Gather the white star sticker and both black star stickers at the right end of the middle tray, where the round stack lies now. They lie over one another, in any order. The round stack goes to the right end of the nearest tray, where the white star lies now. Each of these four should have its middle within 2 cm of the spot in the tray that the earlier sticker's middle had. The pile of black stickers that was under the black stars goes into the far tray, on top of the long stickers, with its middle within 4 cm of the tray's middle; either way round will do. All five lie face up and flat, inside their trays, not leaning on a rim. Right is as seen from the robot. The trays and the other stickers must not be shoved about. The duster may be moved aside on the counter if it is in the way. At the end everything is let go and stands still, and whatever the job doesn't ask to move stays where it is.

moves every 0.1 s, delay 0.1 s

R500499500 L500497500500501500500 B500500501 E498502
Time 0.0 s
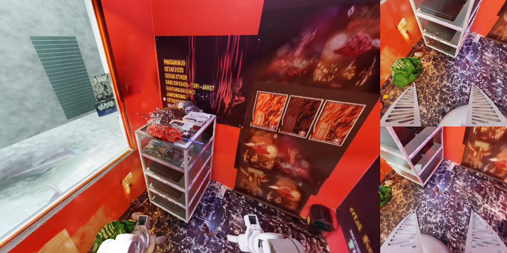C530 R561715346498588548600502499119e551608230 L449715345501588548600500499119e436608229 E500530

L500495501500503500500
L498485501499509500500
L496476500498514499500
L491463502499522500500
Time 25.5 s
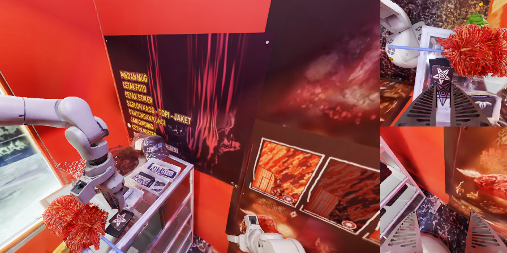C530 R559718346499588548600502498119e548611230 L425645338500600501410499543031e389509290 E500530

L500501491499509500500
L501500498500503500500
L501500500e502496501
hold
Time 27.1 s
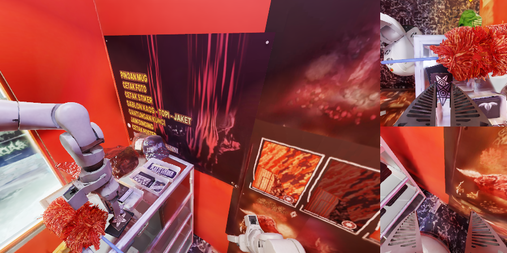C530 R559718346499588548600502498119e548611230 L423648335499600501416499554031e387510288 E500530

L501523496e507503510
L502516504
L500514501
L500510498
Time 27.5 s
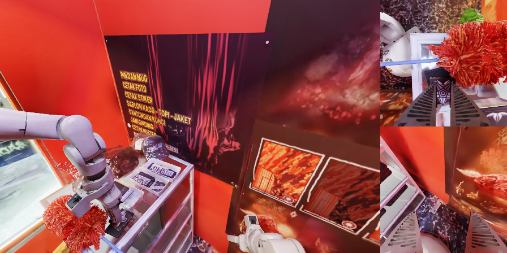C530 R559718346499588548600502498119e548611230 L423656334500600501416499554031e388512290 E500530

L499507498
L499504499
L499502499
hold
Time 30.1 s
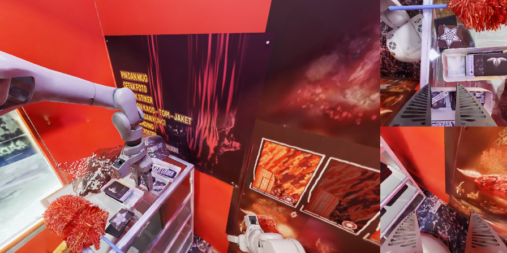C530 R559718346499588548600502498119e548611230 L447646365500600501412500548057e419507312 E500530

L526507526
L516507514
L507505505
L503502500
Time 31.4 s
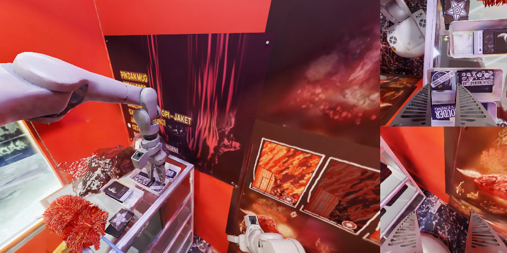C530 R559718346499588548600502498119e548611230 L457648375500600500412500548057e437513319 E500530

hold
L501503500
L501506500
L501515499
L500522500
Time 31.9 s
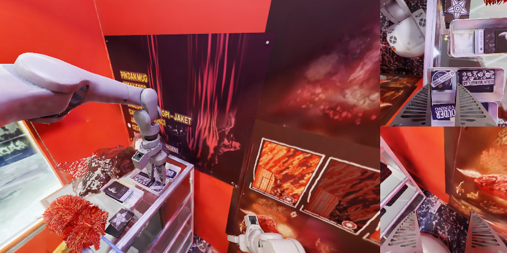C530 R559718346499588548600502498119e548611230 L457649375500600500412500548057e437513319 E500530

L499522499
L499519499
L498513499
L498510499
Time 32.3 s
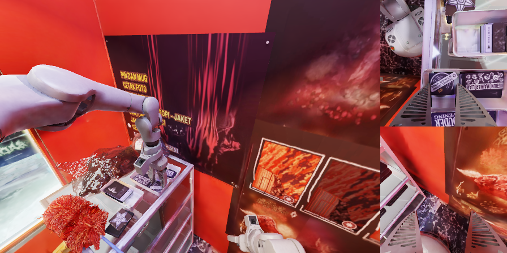C530 R559718346499588548600502498119e548611230 L458657375500600500412500548057e439518320 E500530

L499505500
L499503500e504498500
L498501500
L501499502
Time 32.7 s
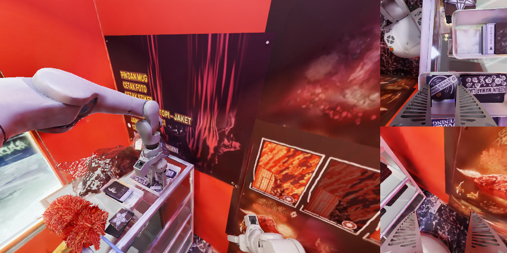C530 R559718346499588548600502498119e548611230 L457659374499600499412500548057e439520320 E500530

hold
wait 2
L500500500500499499495
L500500500500499499495
L500500500500500500495
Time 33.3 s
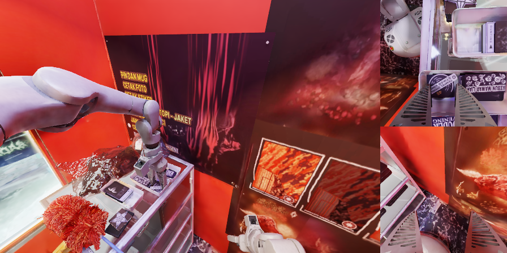C530 R559718346499588548600502498119e548611230 L457659375500600500412500547056e440519320 E500530

L500500500500500500495
L500500500500500500495
L500500499500500500495
L500500500500500500495
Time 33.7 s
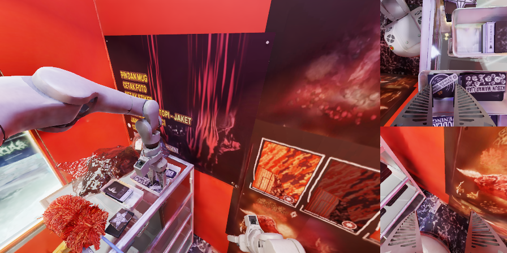C530 R559718346499588548600502498119e548611230 L457659375500600500412500547050e440519320 E500530

L500500500500500500495
L500490500500500500508
L500481500
L498468500
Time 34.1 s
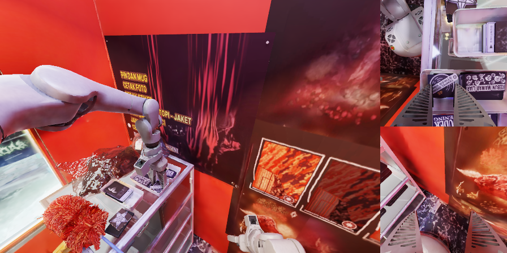C530 R559718346499588548600502498119e548611230 L458658375501600500412500547049e439519320 E500530

L498459500
L491470497
L483484492501499500500
L469495480
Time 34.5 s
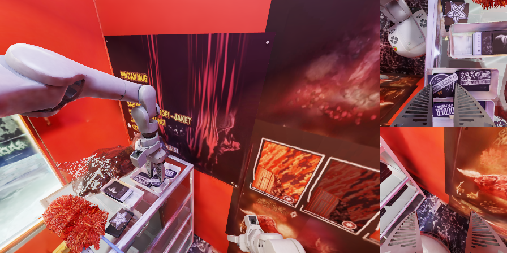C530 R559718346499588548600502498119e548611230 L457646374500600500412500547049e436510318 E500530

L457499474500497500500e459482484
L453501472500497500500e457484481
L456500474501497500500
L465502480
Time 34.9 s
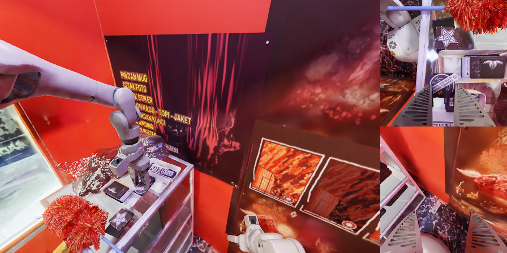C530 R559718346499588548600502498119e548611230 L440646362500600499411501545049e420504312 E500530

L475502487
L488501495
L496500499
hold
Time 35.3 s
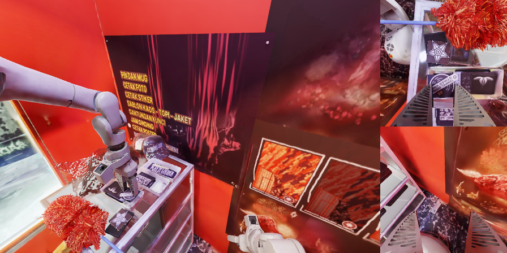C530 R559718346499588548600502498119e548611230 L431647357500600499410500543049e411503307 E500530

hold
hold
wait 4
L500503500
L500507500
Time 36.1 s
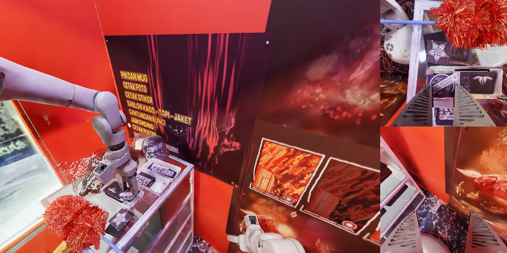C530 R559718346499588548600502498119e548611230 L431647358500600500410500543049e411503307 E500530

L500516499
L500523499
L500522499
L500518499
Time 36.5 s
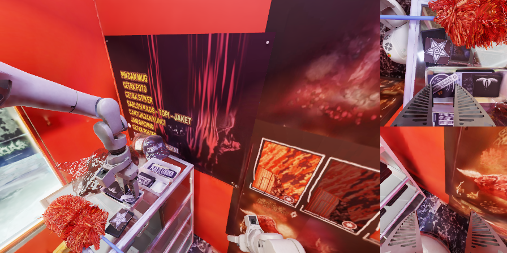C530 R559718346499588548600502498119e548611230 L431653358500600500410500543049e411506309 E500530

L500513499
L500510499
L500505500
L500502500
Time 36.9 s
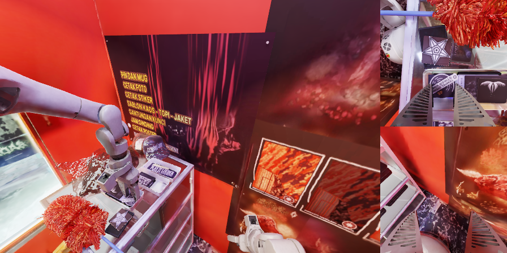C530 R559718346499588548600502498119e548611230 L431657358500600500410500543049e412509310 E500530

hold
hold
L500501500500500500514
L500501500500500500505
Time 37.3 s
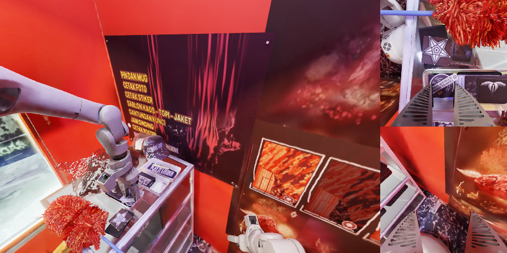C530 R559718346499588548600502498119e548611230 L431658358500600500410500543049e412509310 E500530

hold
hold
hold
hold
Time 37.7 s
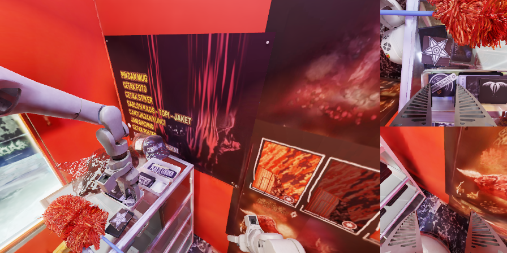C530 R559718346499588548600502498119e548611230 L431658357500600500410500543055e412509310 E500530

hold
L500492500
L500485500
L500475499
L499469498
L496475488500501500500
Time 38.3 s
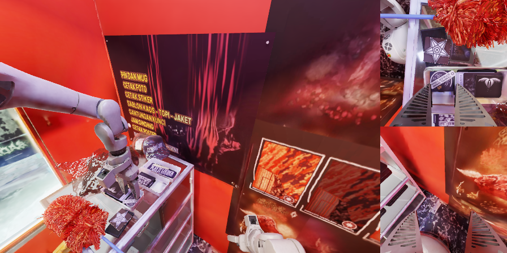C530 R559718346499588548600502498119e548611230 L431651358500600500410500543055e411506308 E500530

L493484477500503500500
L490494461500506499500
L488500453500508499500
L492503460500506499500
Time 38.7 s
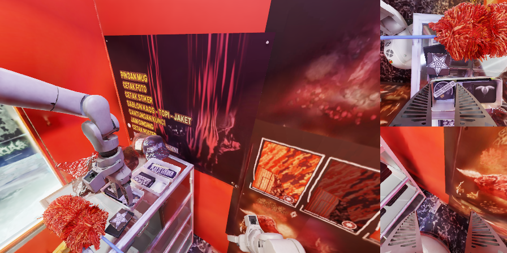C530 R559718346499588548600502498119e548611230 L427647346500600500413500549055e403501301 E500530

L495504471500504499500
L498503485e484506486
L501500495e491505493
L500501496
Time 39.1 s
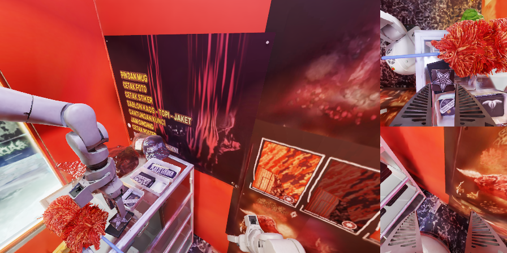C530 R559718346499588548600502498119e548611230 L425648337501600500416501554055e395502294 E500530

L499500497
hold
hold
hold
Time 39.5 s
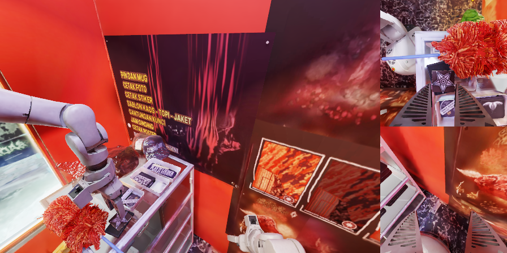C530 R559718346499588548600502498119e548611230 L425649336501600500416501553055e394503293 E500530

hold
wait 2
L500503500500500500514
L500507500500500500514
L500514500500500500508
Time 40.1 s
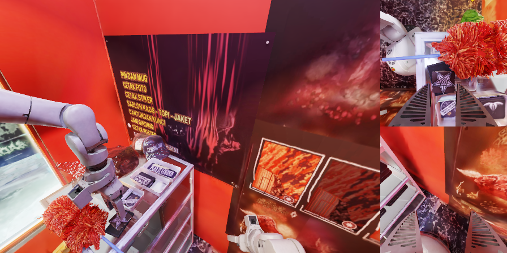C530 R559718346499588548600502498119e548611230 L425649336501600499416501554064e394503293 E500530

L501520501
L501520501
L502518501
L502513501
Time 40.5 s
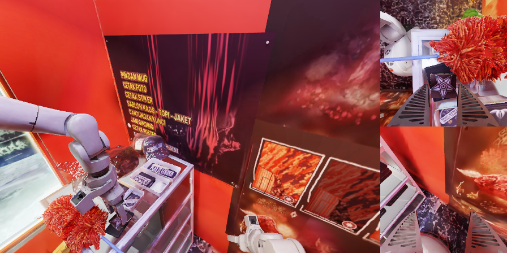C530 R559718346499588548600502498119e548611230 L425656336500600499416501554068e395506296 E500530

L501510501
L501506501
L501504501
L501502502
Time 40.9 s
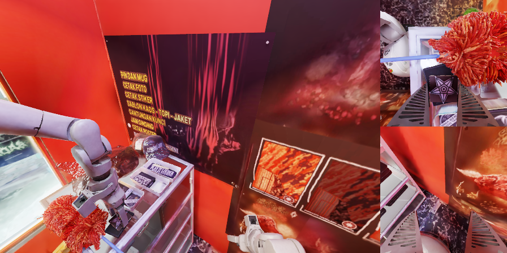C530 R559718346499588548600502498119e548611230 L425659335500600499416501554068e395508297 E500530

L501501502
L501501502
L501501502
L501501502
L501500502
L501500502
L501500502
L501500502501500499495
L501500502501500499495
L500500503501500500495
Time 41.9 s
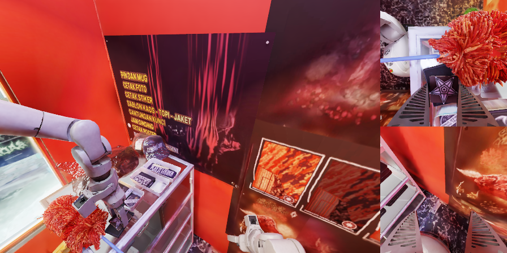C530 R559718346499588548600502498119e548611230 L425659335501600499416501554065e395509297 E500530

L500501502500500500495
L500501502500500500495
L499501501500500500495
L499501501501500500495
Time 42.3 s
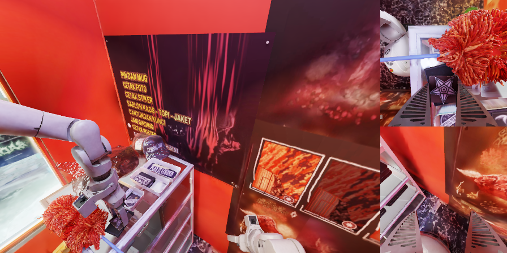C530 R559718346499588548600502498119e548611230 L425659336501600499416501554062e395509297 E500530

L499500501501499500495
L499492502500499500508
L498483501
L498472499
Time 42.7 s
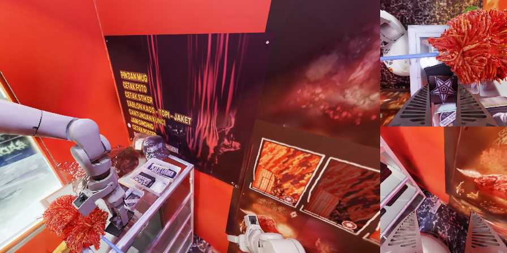C530 R559718346499588548600502498119e548611230 L425658337501600500416501554061e395507296 E500530

L500465499
L503474504
L506485508
L518493522500499500500
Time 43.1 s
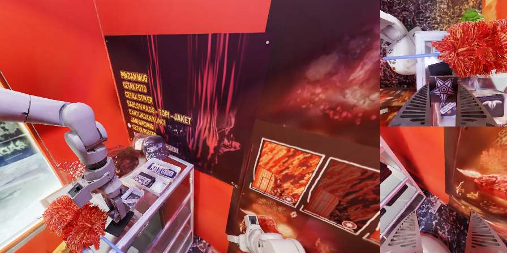C530 R559718346499588548600502498119e548611230 L426647337501600500416501554061e395502294 E500530

L527496534500498501500
L532501540
L533504542500498501500
L535506542
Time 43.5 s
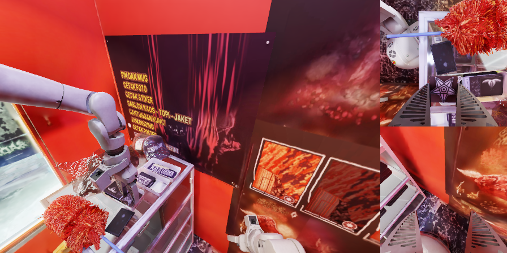C530 R559718346499588548600502498119e548611230 L436645351501600500414500551061e408501304 E500530

L536507542500498501500
L535508538
L533508535499498500500
L523508523
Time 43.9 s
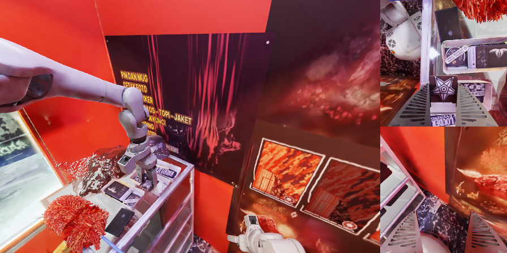C530 R559718346499588548600502498119e548611230 L449646368500600501413500549061e425506314 E500530

L514507511
L506505503
L502502500
hold
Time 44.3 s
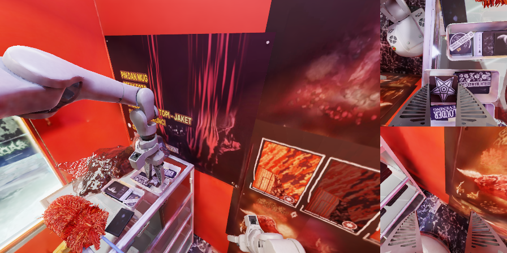C530 R559718346499588548600502498119e548611230 L455648375501600501412500548061e435511318 E500530

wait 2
L502503499
L503505499
L503512499
L503518500
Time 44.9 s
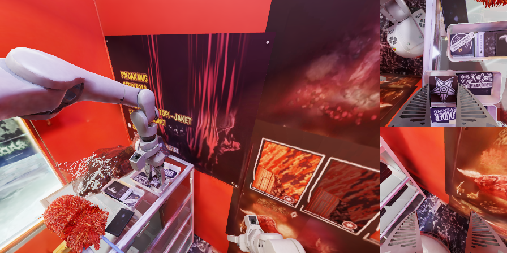C530 R559718346499588548600502498119e548611230 L456649374501600500412500548061e435512318 E500530

L502518500
L501515500e509508503
L500511501e509505502
L503506503
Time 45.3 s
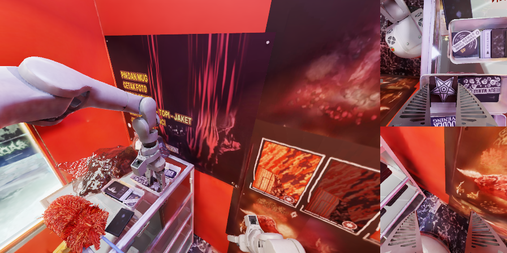C530 R559718346499588548600502498119e548611230 L456656373500600500412500548061e437515319 E500530

L502502503
hold
hold
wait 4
L500500499500500501514
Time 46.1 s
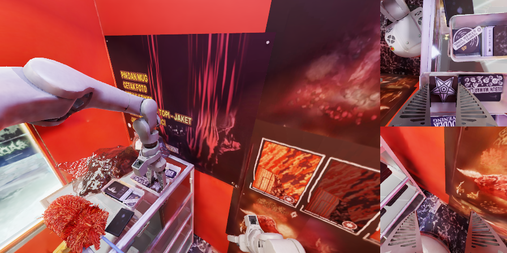C530 R559718346499588548600502498119e548611230 L456657374501600500412500548061e439516319 E500530

L500500499500500501505
hold
hold
hold
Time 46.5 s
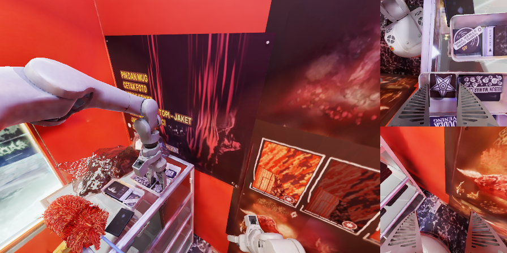C530 R559718346499588548600502498119e548611230 L457657374500600500412500548067e439516320 E500530

hold
hold
L500493500
L500486500
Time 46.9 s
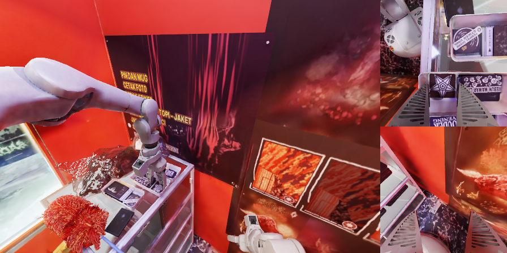C530 R559718346499588548600502498119e548611230 L456657374500600501412500548067e439515319 E500530

L500476500
L500470500
L496477497
L493485493500499499500
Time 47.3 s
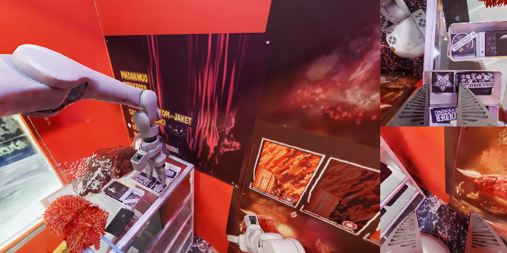C530 R559718346499588548600502498119e548611230 L456649373499600500412499548067e437510318 E500530

L482492477500496499500
L471495466500495500500
L467497460500494499500
L467497458501493499500
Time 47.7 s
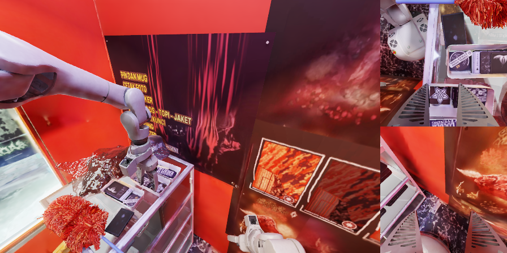C530 R559718346499588548600502498119e548611230 L448647362499600499410499544067e425504313 E500530

L467498457501493499500
L468499458501494498500
L470500461501494498500
L471500463502494499500
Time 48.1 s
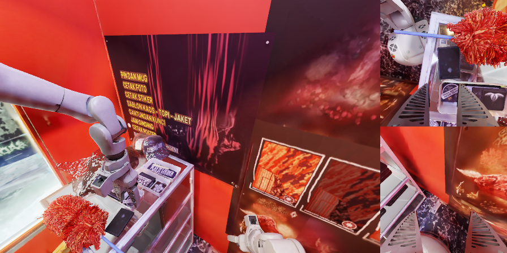C530 R559718346499588548600502498119e548611230 L433648343499600499407500536067e406500302 E500530

L481500477502496499500
L493500490501497498500
L497500498
Le494504496
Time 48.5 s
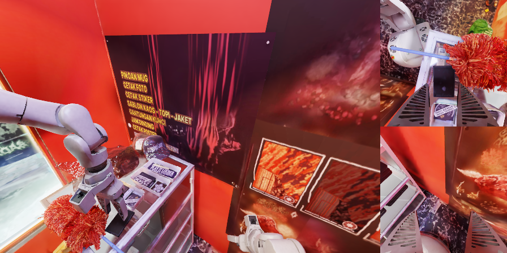C530 R559718346499588548600502498119e548611230 L426648334500600499405500531067e395500293 E500530

hold
hold
hold
hold
